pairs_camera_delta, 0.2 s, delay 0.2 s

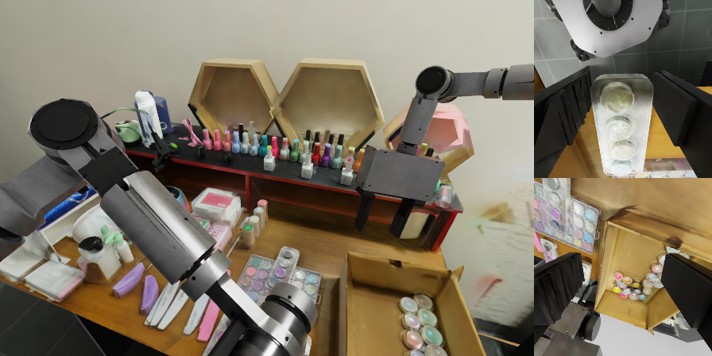R 237 103 542, -20 93 30, 98 17 11, 72. L 24 375 414, 0 84 55, -94 -19 29, 52. Base. Camera 580, 0 -84 -54

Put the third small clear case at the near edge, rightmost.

R: position x=+0 y=+0 z=+0 rotation rx=+0.1 ry=+0.1 rz=+0.0 grip=-1 | L: position x=+1 y=+3 z=+1 rotation rx=+0.1 ry=+0.1 rz=-0.2 grip=-5 | base forward=+0 left=+0 turn_left=+0.0
